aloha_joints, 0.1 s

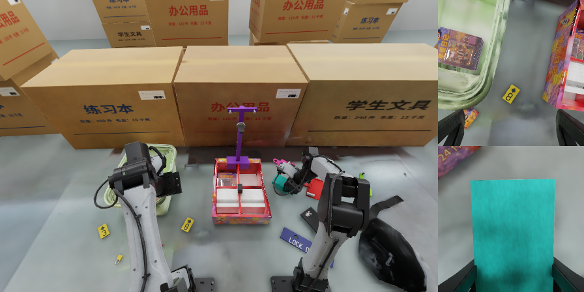R joints -15 112 79 -50 -18 -65, 385 -248 42, 18 27 -95, 79 -62 -2, 54. L joints 19 73 88 -82 10 6, 252 257 269, 42 -5 -91, 17 -98 13, 85. Camera -71 69 822, 68 1 -73, -1 -100 -2
[0.334, 1.273, 1.533, -1.433, 0.179, 0.102, 0.87, -0.256, 1.963, 1.371, -0.865, -0.312, -1.139, 0.55]

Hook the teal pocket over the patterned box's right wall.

[0.265, 1.302, 1.562, -1.486, 0.352, 0.187, 0.79, -0.247, 1.806, 1.347, -0.900, -0.375, -1.234, 0.43]
